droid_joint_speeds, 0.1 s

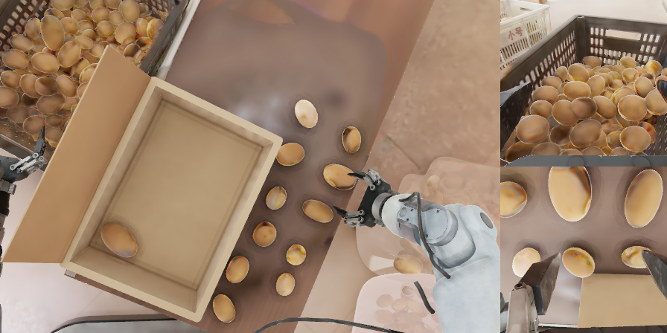R joints -86 -38 9 95 -115 -6 41, 401 -461 129, 19 28 -94, -91 41 -6, 73. L joints 77 -78 -31 -114 -11 24 6, 543 207 103, 95 -16 -27, -16 -99 0, 101. Camera 437 -155 1000, 2 -12 -99, 0 -99 12

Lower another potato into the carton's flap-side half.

[-0.25, 0.20, 0.13, -0.28, -0.18, -0.27, -0.06, 0.27, 0.00, 0.00, 0.00, 0.00, 0.00, 0.00, 0.00, 0.00]
